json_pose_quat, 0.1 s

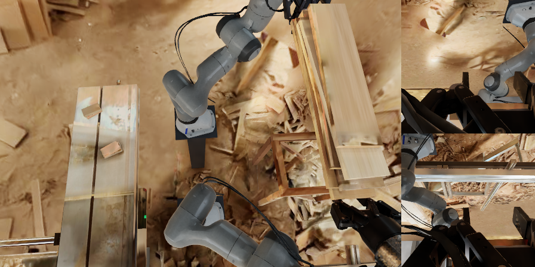R -397 -250 703, 0 68 -73, -100 0 0, 56. L -399 267 702, 0 -68 -73, 100 -1 1, 56. Camera -33 322 1355, -2 -35 -94, -100 7 0
{"right": {"position": [-0.397, -0.250, 0.703], "rotation": [0.258, -0.660, 0.657, 0.258], "gripper": 0.056}, "left": {"position": [-0.399, 0.267, 0.702], "rotation": [0.261, 0.662, 0.654, -0.257], "gripper": 0.056}}

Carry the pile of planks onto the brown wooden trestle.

{"right": {"position": [-0.431, -0.241, 0.694], "rotation": [0.266, -0.656, 0.654, 0.267]}, "left": {"position": [-0.432, 0.252, 0.693], "rotation": [0.265, 0.656, 0.655, -0.265]}}
